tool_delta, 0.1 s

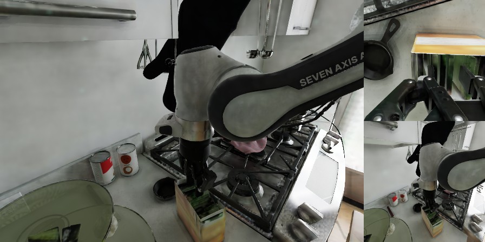R 29 367 352, 0 100 0, 52 0 -86, 39. Camera 503, -1 43 90, 100 1 0

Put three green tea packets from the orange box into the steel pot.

R498498500500500500499
